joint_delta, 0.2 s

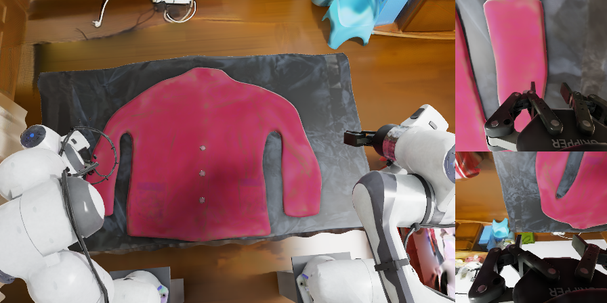R joints -3 -62 -8 -159 -3 127 -8, 356 -362 411, 49 1 -87, 1 100 3, 88. L joints -5 15 27 -144 -14 156 42, 421 499 49, -1 1 -100, 15 99 1, 50. Camera 69 12 1223, 31 -2 -95, -8 -100 0

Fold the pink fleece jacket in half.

L511504490504483507523501
